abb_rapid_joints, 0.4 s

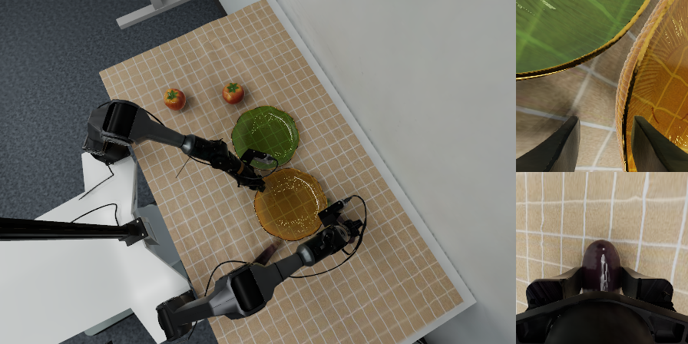R joints -1 138 -111 -10 41 -88, 572 -339 29, 43 -14 -89, -90 -8 -42, 46. L joints -38 125 -84 -33 21 -43, 388 -65 29, 30 -48 -82, 44 -69 57, 36. Camera 312 -214 942, 11 21 -97, 88 -47 0
T_ROB_R: MoveAbsJ [-1.2,138.1,-110.5,-9.7,41.0,-88.4], vmax, fine, tool0;
T_ROB_R: g_MoveTo 45.8;
T_ROB_L: MoveAbsJ [-37.5,125.0,-83.6,-32.9,21.3,-43.5], vmax, fine, tool0;
T_ROB_L: g_MoveTo 35.9;

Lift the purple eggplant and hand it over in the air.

T_ROB_R: MoveAbsJ [-1.2,137.9,-109.8,-9.7,40.6,-88.3], vmax, fine, tool0;
T_ROB_R: g_MoveTo 31.8;
T_ROB_L: g_MoveTo 36.2;
